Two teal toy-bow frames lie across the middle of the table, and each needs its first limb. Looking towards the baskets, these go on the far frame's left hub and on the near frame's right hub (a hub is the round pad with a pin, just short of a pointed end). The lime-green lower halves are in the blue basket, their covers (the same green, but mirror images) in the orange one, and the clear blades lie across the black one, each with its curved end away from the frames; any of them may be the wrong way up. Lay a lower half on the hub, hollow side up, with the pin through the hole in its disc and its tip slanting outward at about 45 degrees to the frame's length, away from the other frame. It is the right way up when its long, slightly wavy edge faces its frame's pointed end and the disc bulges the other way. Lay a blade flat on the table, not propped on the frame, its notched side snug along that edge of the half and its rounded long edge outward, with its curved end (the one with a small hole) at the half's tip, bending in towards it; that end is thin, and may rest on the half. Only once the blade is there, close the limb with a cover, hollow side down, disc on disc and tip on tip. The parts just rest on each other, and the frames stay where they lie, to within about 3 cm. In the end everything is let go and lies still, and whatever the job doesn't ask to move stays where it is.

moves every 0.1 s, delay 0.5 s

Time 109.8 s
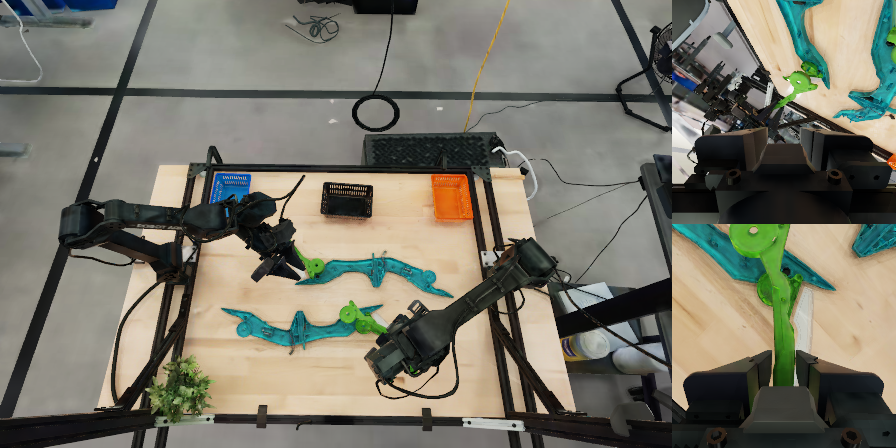C565 R535731281481595525572496570017 L480711315574543447524556579031

R503510494503501507490 L493501500
R502512494502501507490 L493501500
R502510495502500505490 L494501501
R501510498 L494500500
R500510499501500501490 L494500500
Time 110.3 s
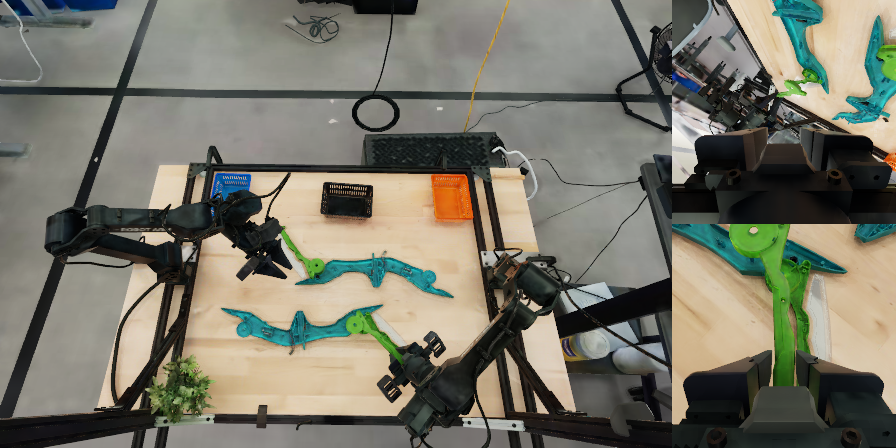C565 R538739272463582543577502563017 L473711316574543447524556579031

R501509499 L495500500
R500507499 L496501500
R500507501 L496500500
R500506500 L496500500
R500504500 L497500500
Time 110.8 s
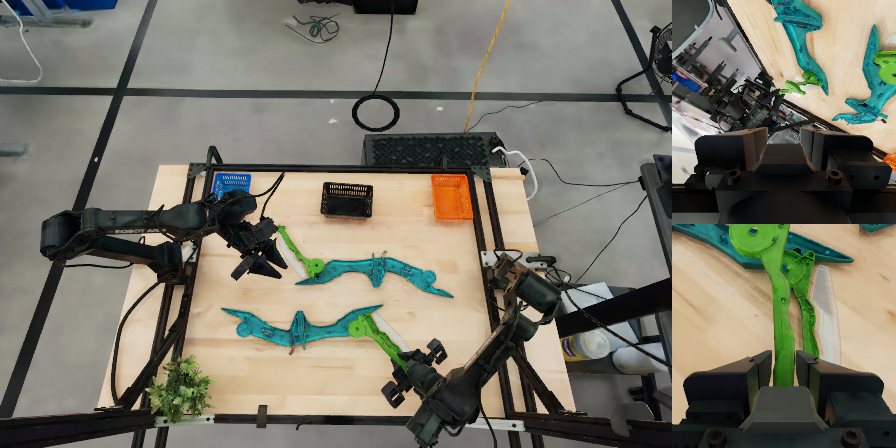C565 R539744270458578545577505564017 L471711316574542447525556579031

R500504500 L497501500
R500505501 L496501500
R501506500 L496501501
R500504500 L497501500
hold
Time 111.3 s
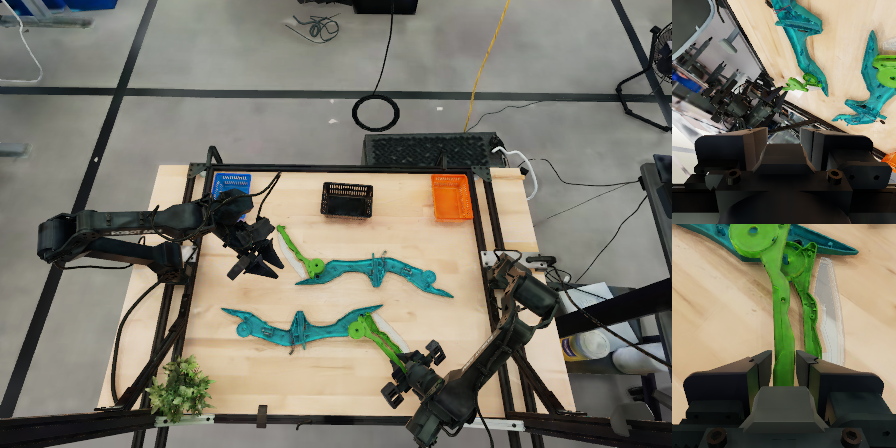C565 R539747270457578546577505564017 L469711316574542447525556579031

hold
hold
hold
R506500506
R513501512500501501490
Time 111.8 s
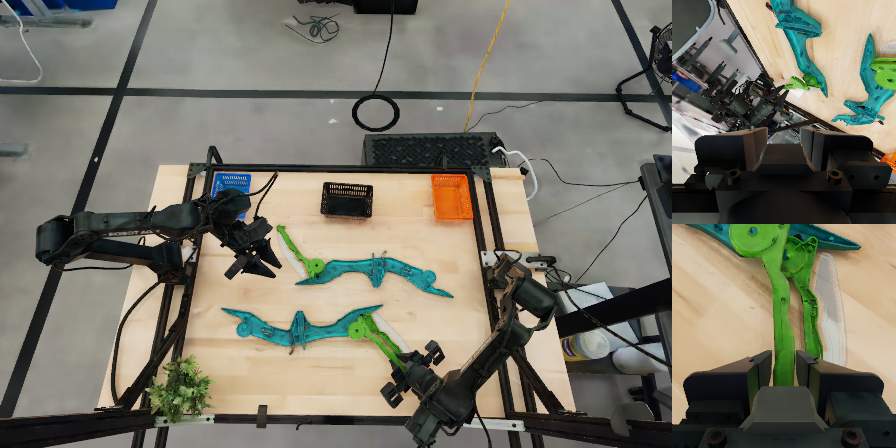C565 R539749270457578546577505564017 L467711316574542447525556579031

R513503512
R511505509
R506507505
R503508503
R500507501
R500507500
R500505500
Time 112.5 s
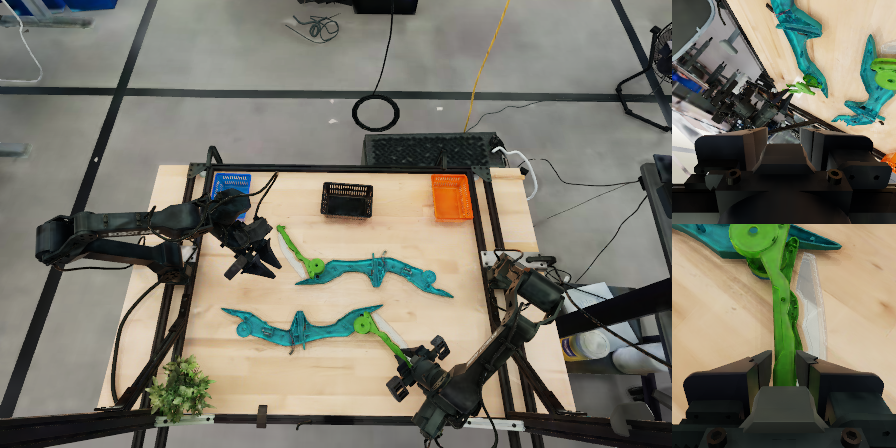C565 R544750274457578546577506563017 L467711316574542447525556579031

R500504500
R501502501500500499514
R500501500500500500512
R500500500500500500510
hold
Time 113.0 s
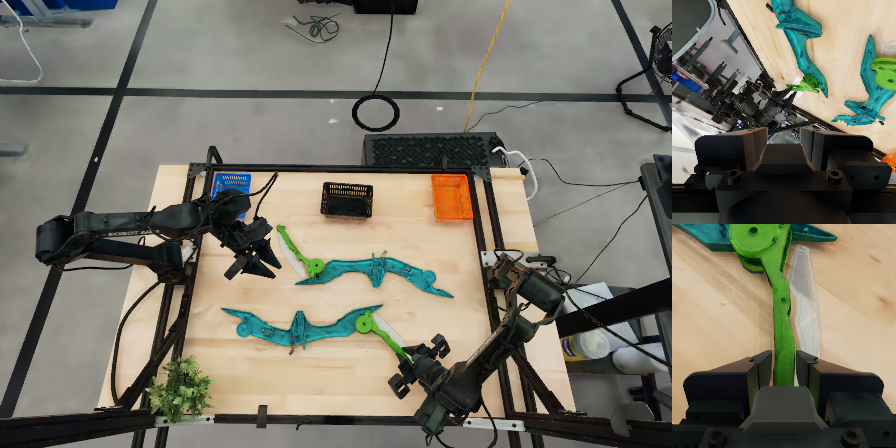C565 R544753275457578546577506563017 L467711316574542447525556579031

hold
hold
hold
hold
R506489493
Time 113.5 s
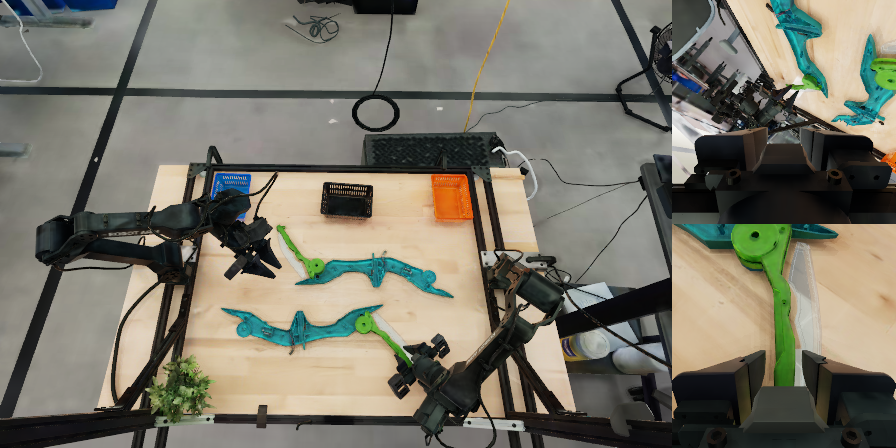C565 R544754275457578546577506563028 L467711316574542447525556579031

R512478489
R516467497
R517463509
R514467522
R512471529
R510478530
R509482527
R508487523
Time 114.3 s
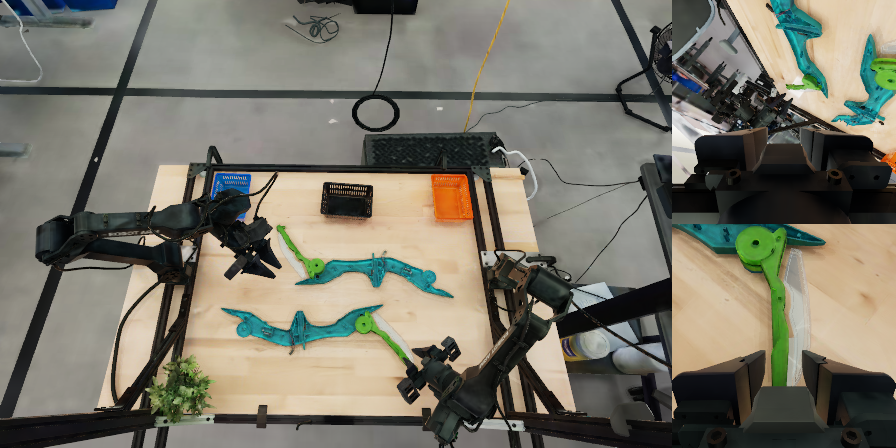C565 R549742274457578546577506563028 L467711316574542447525556579031

R506491519
R503495511
R502496509
R503497509
R503497509
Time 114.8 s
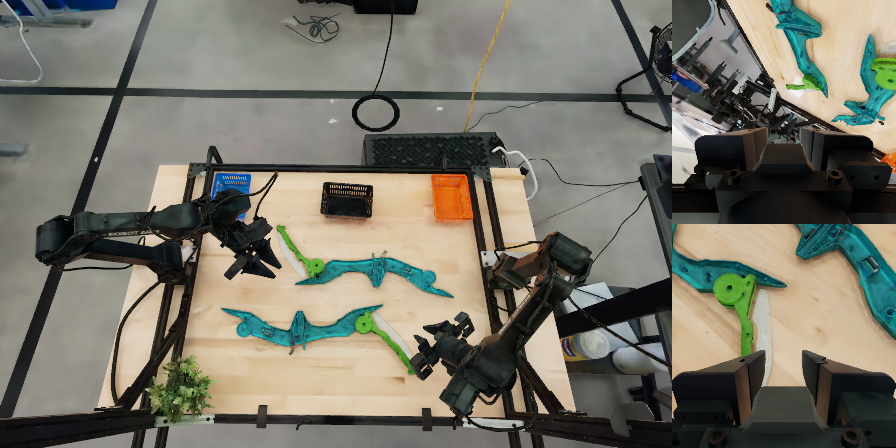C565 R554731286457578545578507563028 L467711316574542447525556579031

R502497507
R502497506
R502497505
R502498504
R501499504
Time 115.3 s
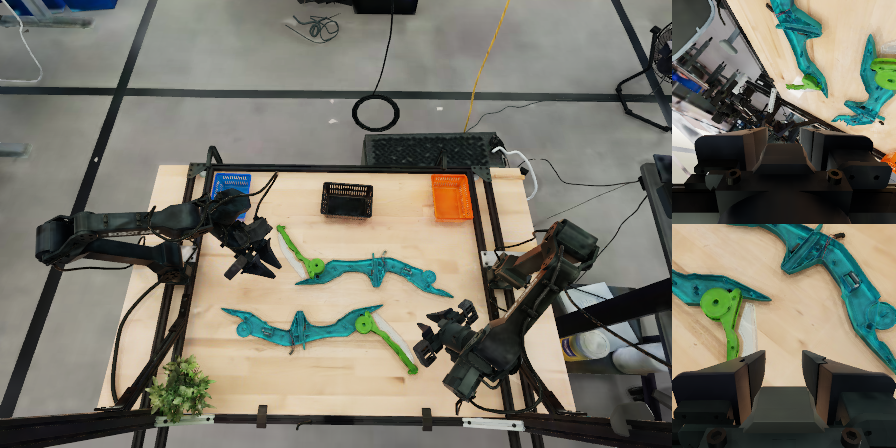C565 R556729292457578545578506563028 L467711316574542447525556579031

R501498505
R501498505
R501498503
hold
hold
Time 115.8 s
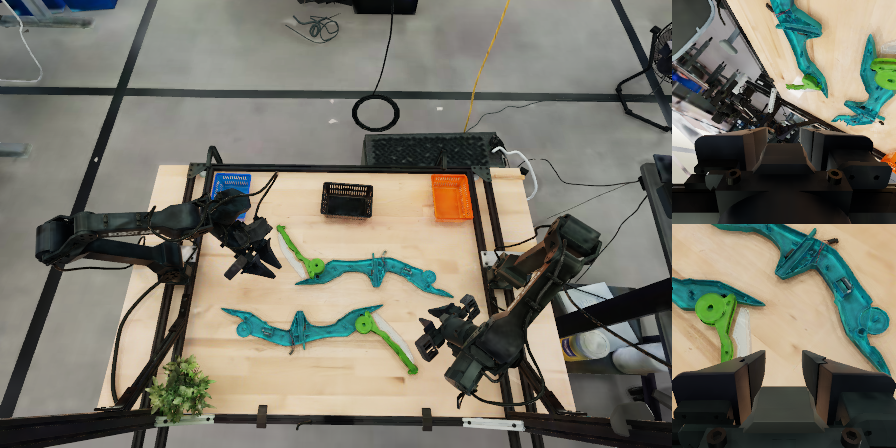C565 R557728294457578545578506563028 L467711316574542447525556579031

hold
hold
hold
hold
hold
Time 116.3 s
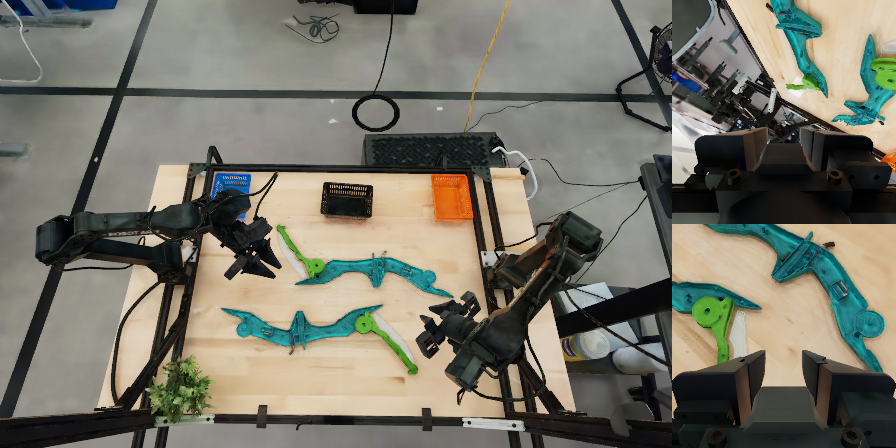C565 R557727295457578545578506563028 L467711316574542447525556579032

hold
hold
hold
hold
hold
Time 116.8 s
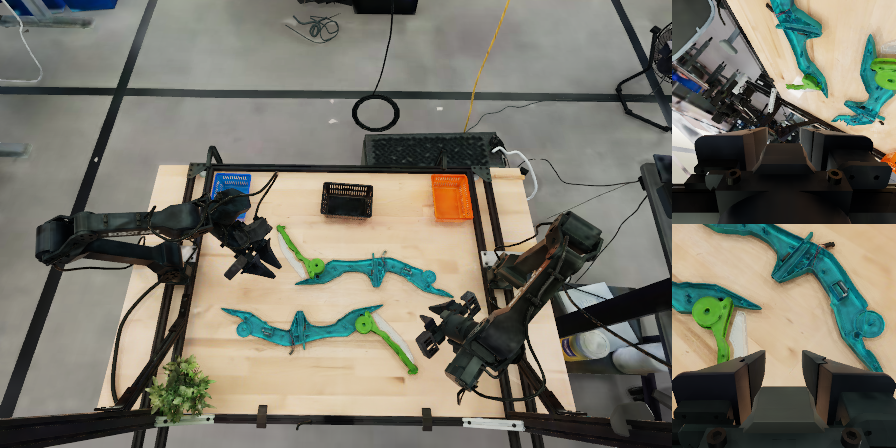C565 R557727295457578545578506563028 L467711316574542447525556579032

hold
hold
hold
hold
hold
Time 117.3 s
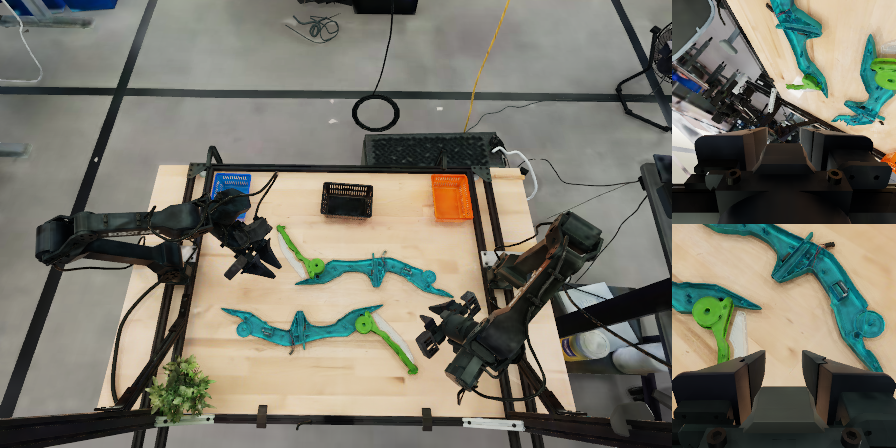C565 R557727295457578545578506563028 L467711316574542447525556579032

done
